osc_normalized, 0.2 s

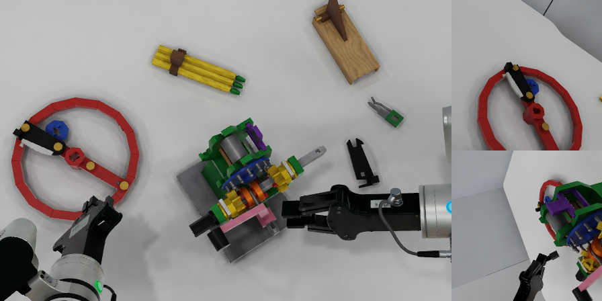R 291 -29 181, 13 95 -29, -30 -24 -92, 20. L 338 210 109, 68 -2 -73, 43 -80 41, 3. Camera 165 64 935, 27 -3 -96, -11 -99 0

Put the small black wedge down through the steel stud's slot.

[0.284, 0.089, 0.137, 0.156, -0.163, -0.081, 0.34, 0.047, -0.182, 0.138, -0.376, -0.105, -0.002, 1.00]
